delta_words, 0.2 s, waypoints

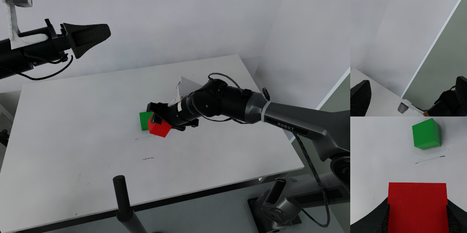R -42 516 359, -53 80 29, 84 54 3, 47. L -148 248 380, 87 3 49, 45 -47 -76, 94. Camera 700, 0 81 59, 100 1 0

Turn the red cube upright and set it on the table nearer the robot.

R left 5 down 29 away 10 tipaway 6 tipright 2 close 46 L tipaway 0 close 1
